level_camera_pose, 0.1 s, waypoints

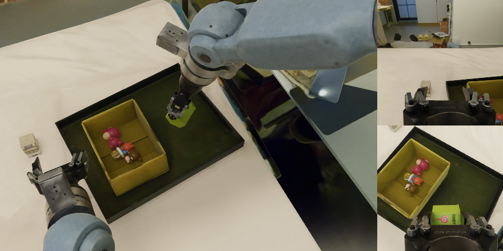R -26 714 507, -24 95 19, 44 -6 89, 51. L -279 709 390, -40 47 79, 89 2 45, 70. Camera 892, 0 84 54, 100 0 0
R493678377476595519544494589051 L430677347460547579589502545070

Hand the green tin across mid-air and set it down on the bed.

R492678375475594522549493587010 L437678346465551578591500541074
